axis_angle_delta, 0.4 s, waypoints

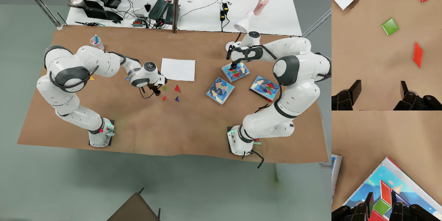R 555 -490 74, -1 -1 -100, 96 -28 0, 33. L 295 145 72, 1 0 -100, -69 -72 -1, 69. Camera -209 18 1172, 31 2 -95, 6 -100 0

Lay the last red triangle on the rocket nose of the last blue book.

right position: -4.7 10.6 0.5; rotation: 0.03 0.01 -1.00 11.1; gripper: 5.1
left position: 1.6 10.5 4.1; rotation: -0.02 0.12 0.99 5.8; gripper: 8.8
